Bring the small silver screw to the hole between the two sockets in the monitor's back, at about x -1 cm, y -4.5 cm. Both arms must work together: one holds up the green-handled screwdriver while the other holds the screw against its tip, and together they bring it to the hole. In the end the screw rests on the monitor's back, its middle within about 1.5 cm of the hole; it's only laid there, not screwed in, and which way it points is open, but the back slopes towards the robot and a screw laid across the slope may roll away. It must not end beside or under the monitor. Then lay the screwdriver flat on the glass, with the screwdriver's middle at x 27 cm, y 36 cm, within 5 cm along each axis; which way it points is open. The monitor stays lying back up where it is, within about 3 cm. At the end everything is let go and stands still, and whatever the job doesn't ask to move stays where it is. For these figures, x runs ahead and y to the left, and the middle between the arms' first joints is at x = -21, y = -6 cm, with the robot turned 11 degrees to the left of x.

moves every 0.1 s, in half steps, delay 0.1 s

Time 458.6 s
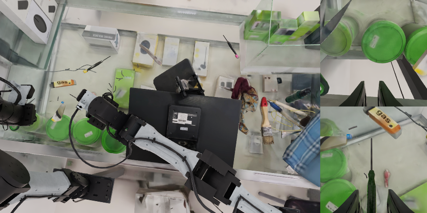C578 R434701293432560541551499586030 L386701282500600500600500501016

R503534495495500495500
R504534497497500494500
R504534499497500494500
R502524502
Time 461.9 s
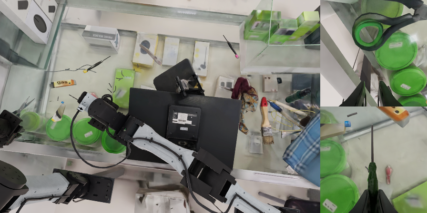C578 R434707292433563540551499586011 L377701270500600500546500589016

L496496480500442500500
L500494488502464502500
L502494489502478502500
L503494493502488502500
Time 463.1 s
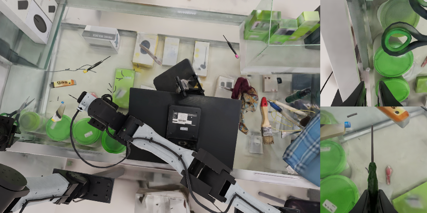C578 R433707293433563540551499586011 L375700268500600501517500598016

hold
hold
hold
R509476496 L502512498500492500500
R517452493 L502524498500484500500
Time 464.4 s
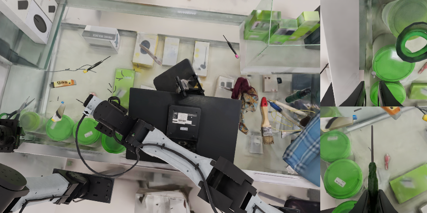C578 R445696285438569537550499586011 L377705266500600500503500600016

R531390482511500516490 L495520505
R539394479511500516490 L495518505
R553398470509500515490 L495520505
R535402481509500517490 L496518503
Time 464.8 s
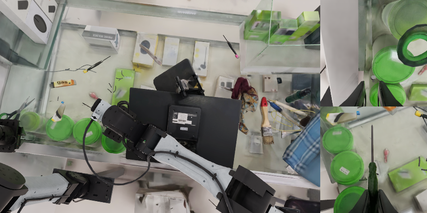C578 R453689280438569537550499586011 L377706266500600501503499600016

R534398484510500519490 L496518503
R541404478507502517490 L496516503
R559410469504502513490 L496518503
R543416480505502515490 L497516505
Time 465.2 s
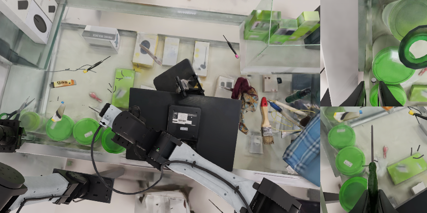C578 R461682276438569537551499586011 L376707266499600501503499600016

R549424477497506515490 L497516505
R558438471488512512490 L497514505
R574452462481514508490 L498514502
R580452457476518511490 L498512502
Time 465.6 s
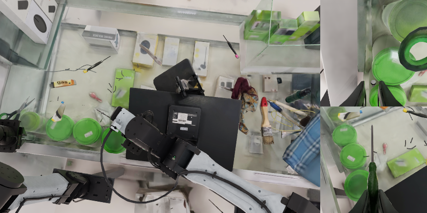C578 R467676272437568537553502585011 L376708266499600501503499600016

R581454457472520513490 L498512502
R574462460474518511490 L498510502
R572468458472520513490 L498510502
R573470456470520514490 L498510502
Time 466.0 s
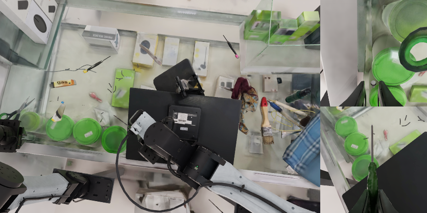C578 R481672265440572534561515578011 L376708266499600501503499600016

R571474456472518513490 L498510502
R572470458471518518490 L498510502
R573470456471520520490 L498510502
R569474457473518517490 L498510502
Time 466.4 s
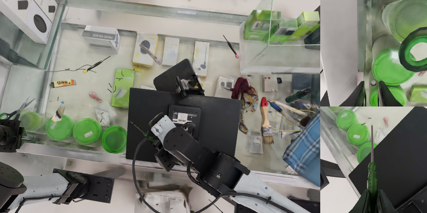C578 R492671259440575529568528568011 L376708266499600501503499600016

R569474453471518520490 L498510502
R569474453472518523490 L498510502
R567480455473516521490 L498510502
R567478453474518523490 L498510502
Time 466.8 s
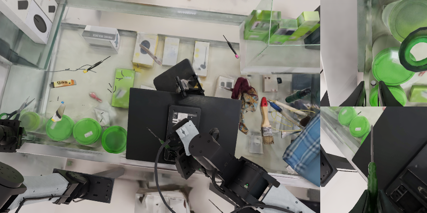C578 R504669253438574524572542555011 L376708266499600501503499600016

R566478451474518525490 L498510502
R562482452476516525490 L498510502
R566482451476516527490 L498510502
R566482451477516529490 L498510502
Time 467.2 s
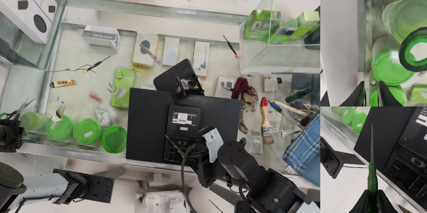C578 R515667247433571522572555542011 L376708266499600501503499600016

R561486454478514526490 L498510502
R562484450479512528490 L498510502
R558486451479510528490 L498510502
R556492451480510526490 L498510502
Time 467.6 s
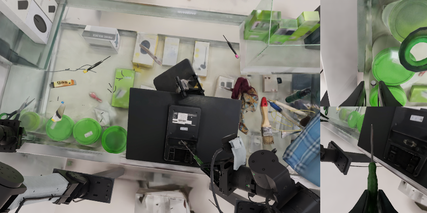C578 R525665243428566523569566529011 L376708266499600501503499600016

R535494457486504521490 L498510502
R525496461487500519490 L496510503
R522496465489500518490 L498510502
R525498469491502516490 L498510502
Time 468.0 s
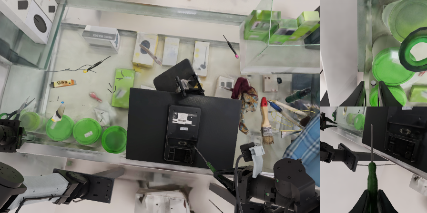C578 R534663238423559524563575518011 L376708266499600501503499600016

R521498470495500515490 L498510502
R515496473496498513490 L498510502
R512496475498496513490 L498510502
R510498478500494510490 L498510502
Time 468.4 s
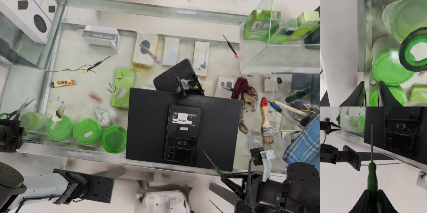C578 R538663235421556525560579511011 L376708266499600501503499600016

R510498478502496512490 L498510502
R510498476502496512490 L498510502
R506498479504494509490 L498510502
R501498482503492508490 L498510502
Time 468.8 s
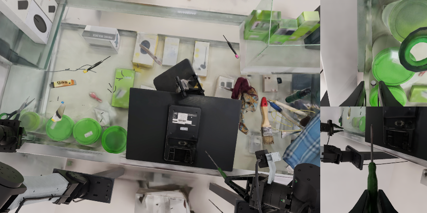C578 R540663234420554525557582508011 L376708266499600501503499600016

R496498487505492505490 L498510502
R496498489507492505490 L498510502
R496498491507494505490 L498510502
R497498492507494505490 L498510502
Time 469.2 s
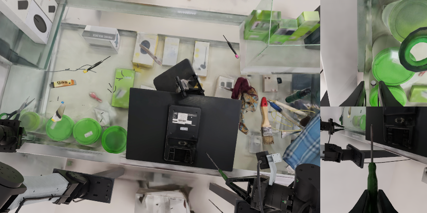C578 R541663233419553524556582507011 L376708266499600501503499600016

R497498494507496503490 L498510502
R498498498504496501490 L498510502
L498510502
L498510502
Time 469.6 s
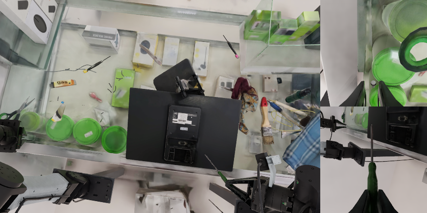C578 R540663232418552523555583511011 L376708266499600501503499600016

L498510502
L498510502
L498510502
L498510502
L496506503
L494500503
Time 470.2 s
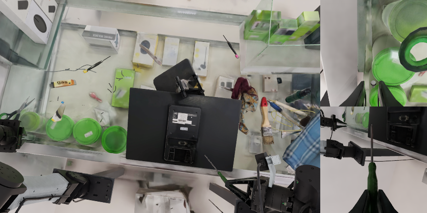C578 R540663232417551523555583511011 L376708266499600501503499600016

L495500505500500498495
L495500505500500500495
L495500505500500500495
L495500505500500500495
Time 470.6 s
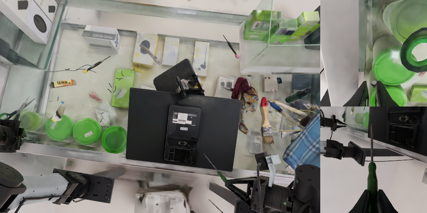C578 R540663232417551523555583511011 L376708266500600500502500600010

L495500505500500500495
L497500505
L497500505
L497500505
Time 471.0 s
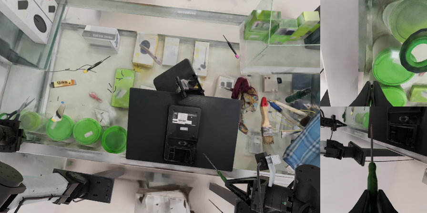C578 R540663232417551523555583512011 L376708266500600500502500600004

L497500505500502500507
hold
hold
hold
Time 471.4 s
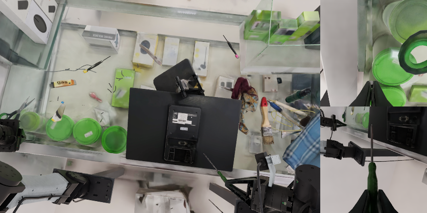C578 R540663232417551523555583512011 L376708267500600500502500600004

hold
L498488502
L498474502
L507444505502508502500
L521416506500516500500
L560404517500548498500
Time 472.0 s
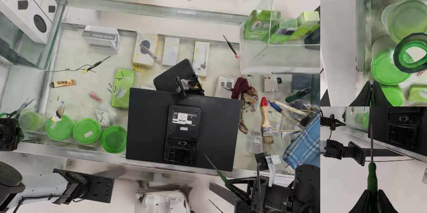C578 R540663232417551523555583512011 L375705267500600500503500600004

L595402527500576498500
L623414528495598495500
L633420524493606493500
L628420523493608495500
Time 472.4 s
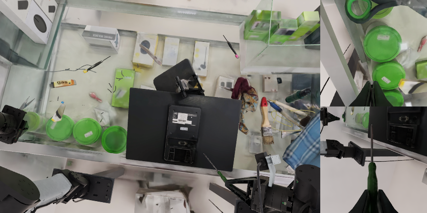C578 R540663232417551523555583512011 L388692275499600502539499592004

L626420522493608495500
L622432512493608497500
L620444502493608497500
L618456490493608497500
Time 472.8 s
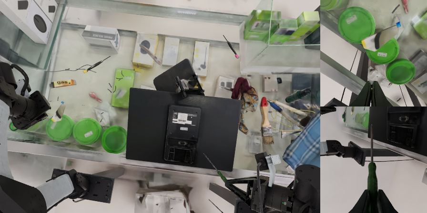C578 R540663232417551523555583512011 L408682282500600500583500556004

L616458487494608499500
L612458490496608501500
L610460492498608500500
L606462493498608500500
